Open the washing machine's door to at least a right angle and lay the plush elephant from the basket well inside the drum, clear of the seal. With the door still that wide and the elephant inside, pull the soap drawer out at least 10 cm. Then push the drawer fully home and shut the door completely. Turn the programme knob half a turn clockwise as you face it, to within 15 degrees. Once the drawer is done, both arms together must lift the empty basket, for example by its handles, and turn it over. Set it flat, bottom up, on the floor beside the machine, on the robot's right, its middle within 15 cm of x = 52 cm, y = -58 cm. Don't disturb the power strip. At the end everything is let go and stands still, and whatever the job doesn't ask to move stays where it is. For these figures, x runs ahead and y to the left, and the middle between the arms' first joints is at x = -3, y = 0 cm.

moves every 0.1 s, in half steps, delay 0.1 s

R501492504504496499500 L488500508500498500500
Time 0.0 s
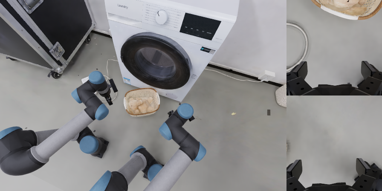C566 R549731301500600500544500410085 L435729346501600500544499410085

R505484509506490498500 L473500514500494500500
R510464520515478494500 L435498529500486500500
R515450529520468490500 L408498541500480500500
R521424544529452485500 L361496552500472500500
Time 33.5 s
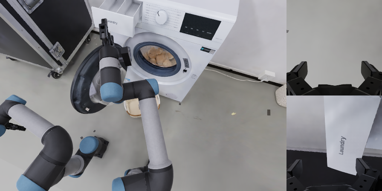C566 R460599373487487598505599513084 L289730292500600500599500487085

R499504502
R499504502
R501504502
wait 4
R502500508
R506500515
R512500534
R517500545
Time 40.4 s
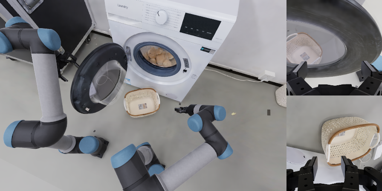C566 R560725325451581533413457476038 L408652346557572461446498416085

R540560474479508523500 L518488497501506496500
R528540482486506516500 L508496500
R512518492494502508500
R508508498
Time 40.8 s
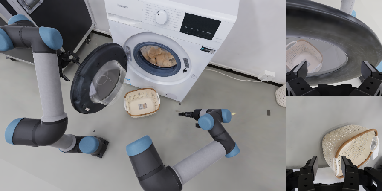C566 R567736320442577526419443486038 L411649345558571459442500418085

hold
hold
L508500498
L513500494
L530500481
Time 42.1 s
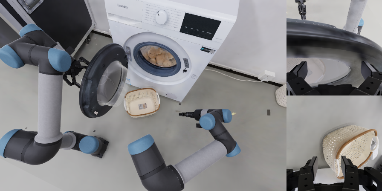C566 R567737320441577525420442487038 L431649335562570464450500413085

L596500464498468494500
L605500468496466495500
L607498474496464495500
L610498483498466494500
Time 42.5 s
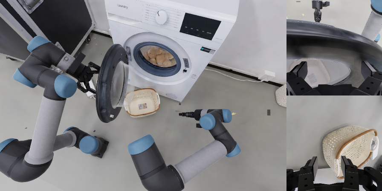C566 R567737320441577525420442487038 L449649330571567477469500405085

L609500488498464494500
L610500498498466494500
L609500504498464494500
L608500513500464494500
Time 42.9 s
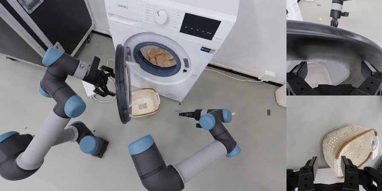C566 R567737320441577525420442487038 L469649328576564493491500400085

L607500517500464494500
L605500526500464494500
L605500532500466494500
L603500541500464494500
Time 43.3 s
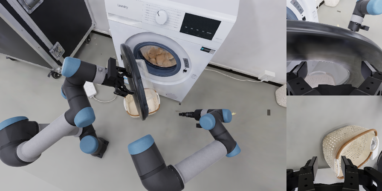C566 R567737320441577525420442487038 L489649332578561511514500401085

L601502548502466493500
L597500555502464493500
L592500561502464493500
L588496568502464493500
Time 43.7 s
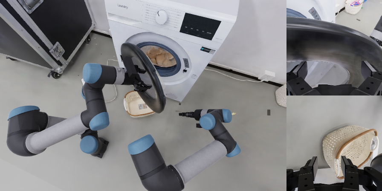C566 R567737320441577525420442487038 L507649342576558529536500407085

L585496573503464495500
L579496579505466495500
L573496581505464495500
L562496580505468495500
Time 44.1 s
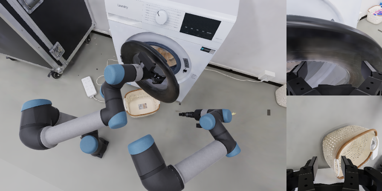C566 R567737320441577525420442487038 L522650355569555547556501417085

L555494576503470495500
L545496568503474495500
L537496562503476495500
L526496553503480497500
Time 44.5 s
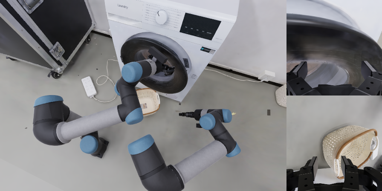C566 R567737320441577525420442487038 L532650368561552560570501428085

L520494546501484498500
L512494536501488498500
L511496530501492498500
L506496521
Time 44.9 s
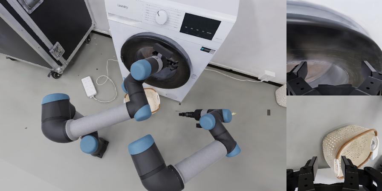C566 R567737320441577525420442487038 L536649376556551566576500435085

L504496520502496499500
L501496512
L501496510
L500496506
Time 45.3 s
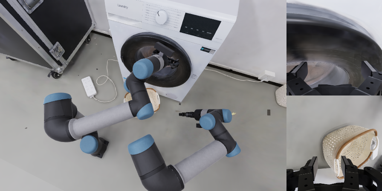C566 R567737320441577525420442487038 L537650378555550567577501437085

L499494504
L499494502
L501494502
L501494502
L499494502
L498494501
L500494500
L500494500
L498494501
L500494500
L500494500
L498494501
L495490495
L490488488
L481478476501498498500
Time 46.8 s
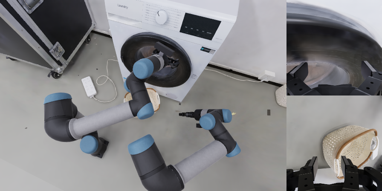C566 R567737320441577525420442487038 L536650378554550567577501437085

L470470467
L457446466505492496500
L451428473509488493500
L447400490514482490500
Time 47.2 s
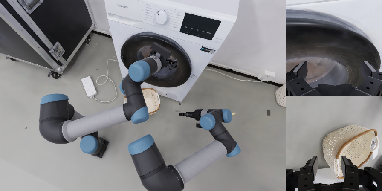C566 R567737320441577525420442487038 L531643373553548570579501439085

L445384505518480489500
L445370520520476488500
L445366526521474488500
L452374530520474488500
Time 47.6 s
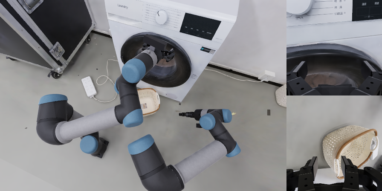C566 R567737320441577525420442487038 L522623375546537581587502450085

L459386532520478488500
L473416529514484492500
L479436527510488493500
L490466522505492496500
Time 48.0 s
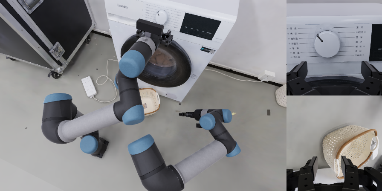C566 R567737320441577525420442487038 L516605380537525589592501462085

L495482518503494497500
L499496511
L497496505
L497496503
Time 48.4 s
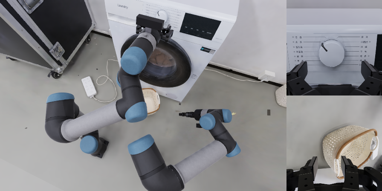C566 R567737320441577525420442487038 L515602383535523591593500464085

L497496503
L497498503
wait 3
L500502506502502506468
L501504512505504509468
L505508526507506519468
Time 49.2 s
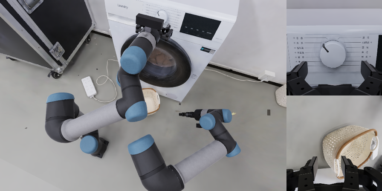C566 R567737320441577525420442487038 L515602384535523591593502464076

L508512535509506523484
L510512537505504519500
L511510530503502512500
L508506521508504521500
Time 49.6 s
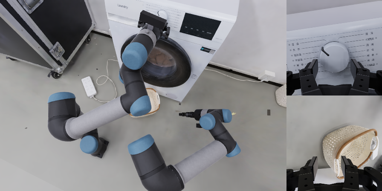C566 R567737320441577525420442487038 L516603389535523591591514462052

L504506515514510535500
L500502508524516562500
L499502504529520579500
L499502502535522592500
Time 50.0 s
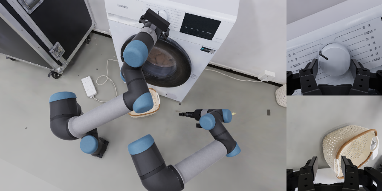C566 R567737320441577525420442487038 L516604392535523591581542459052

L497500503535524592500
L497498503535524592500
L497496503535524592500
L499494502535522592500
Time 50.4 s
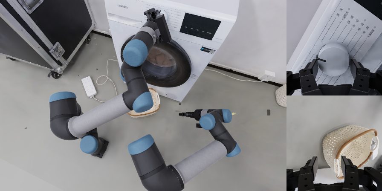C566 R567737320441577525420442487038 L516603392535523591536586464052

L499494502535524592500
L501496502535524592500
L502496499535524592500
L502494499537522591500
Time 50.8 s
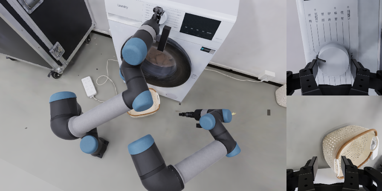C566 R567737320441577525420442487038 L515602393535523591477596485052

L504494499537524591500
L506496498535524592500
L508496498535524592500
L506498500535522592500
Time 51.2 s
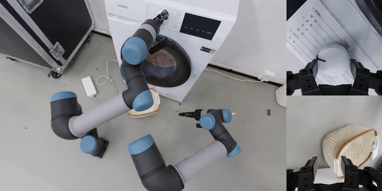C566 R567737320441577525420442487038 L516601393535523591427567511052

L508498498535524592500
L510500497535524592500
L510500497535524592500
L508502498534522590500
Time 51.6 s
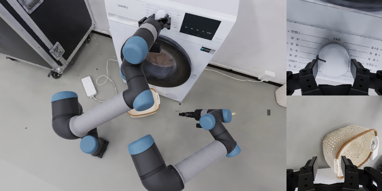C566 R567737320441577525420442487038 L516601393535523591406512533052

L508502498534520588500
L508502498525516566500
L506500498517512545500
L502500491507506519500
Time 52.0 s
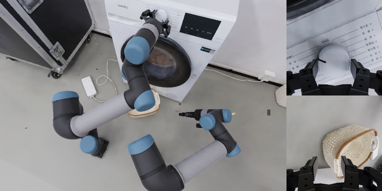C566 R567737320441577525420442487038 L517601392535523591418460541052

L498498486503502510500
L491494467
L484488452
L482488451
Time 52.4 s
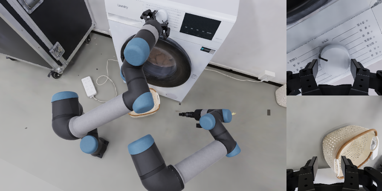C566 R567737320441577525420442487038 L517600389534523591421454541052

L485490461
L492494479
L497498488
hold
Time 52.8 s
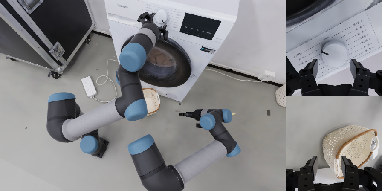C566 R567737320441577525420442487038 L514598383534523591421454541052

hold
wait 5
L496500493500500500490
L492500486499500498490
L480504466495500497486
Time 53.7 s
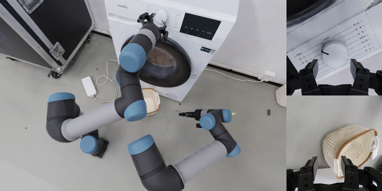C566 R567737320441577525420442487038 L514598382535523591421454542047

L472508452493502498495
L459534437484502496500
L454556434479502493500
L453598437470500488500
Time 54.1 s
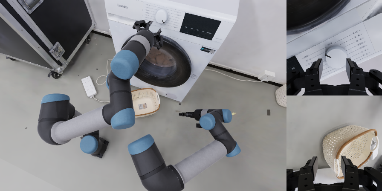C566 R567737320441577525420442487038 L508602374536528589421459545038

L455620444463500486500
R499500502 L453648453455498482500
R495502505 L451654458453498480500
R488504518 L440660465455494480500
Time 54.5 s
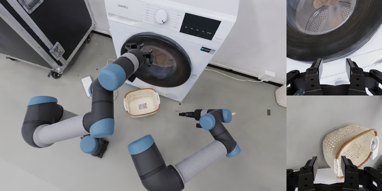C566 R567737320441577525420442487038 L500625363539545580418478552038

R482508526 L431656470455492482500
R476510538502500499500 L418650476456488484500
R471512544 L410646478455486482500
R467514551 L405644479455484482500
